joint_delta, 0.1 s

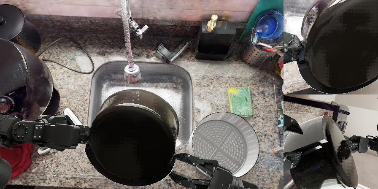R joints 85 -88 -32 -145 -19 -19 -4, 225 -30 196, 32 93 -18, 92 -26 30, 37. L joints 60 78 72 -152 34 38 -64, 283 206 222, 12 -52 -84, -98 6 -18, 0. Camera 153 54 999, 31 2 -95, 5 -100 0

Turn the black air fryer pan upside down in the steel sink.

R479558460444390580603493 L508491492472519514503500
